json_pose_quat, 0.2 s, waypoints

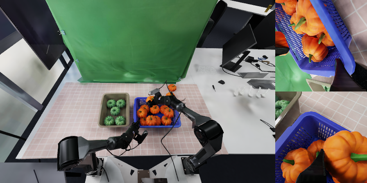R 411 -78 126, 48 39 -79, 56 -83 -7, 76. L 225 43 92, 66 -28 -70, -52 50 -69, 18. Camera -68 57 852, 62 -3 -78, -1 -100 3
{"right": {"position": [0.411, -0.078, 0.126], "rotation": [0.125, -0.907, -0.266, -0.301], "gripper": 0.076}, "left": {"position": [0.225, 0.043, 0.092], "rotation": [0.255, -0.404, 0.828, -0.295], "gripper": 0.018}}

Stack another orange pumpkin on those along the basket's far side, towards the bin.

{"right": {"position": [0.403, -0.077, 0.101], "rotation": [0.136, -0.907, -0.267, -0.295], "gripper": 0.070}, "left": {"rotation": [0.254, -0.404, 0.828, -0.294], "gripper": 0.013}}
